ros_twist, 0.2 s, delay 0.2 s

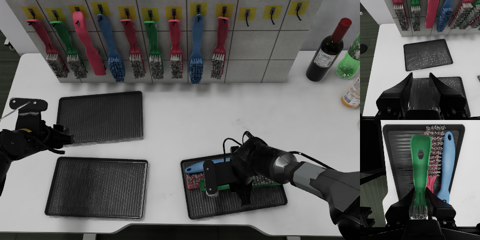R 225 -112 50, 3 3 -100, 99 13 3, 23. L 310 336 169, 56 -4 -83, -7 -100 1, 38. Camera -6 -2 853, 46 4 -89, 3 -100 -3

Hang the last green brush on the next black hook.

right_twist: {linear: {x: 0.056, y: -0.011, z: 0.129}, angular: {x: 0.49, y: -0.30, z: -0.39}}
right_gripper: {position: 0.000}
left_twist: {linear: {x: 0.000, y: 0.000, z: 0.000}, angular: {x: 0.00, y: 0.00, z: 0.00}}
left_gripper: {position: 0.038}
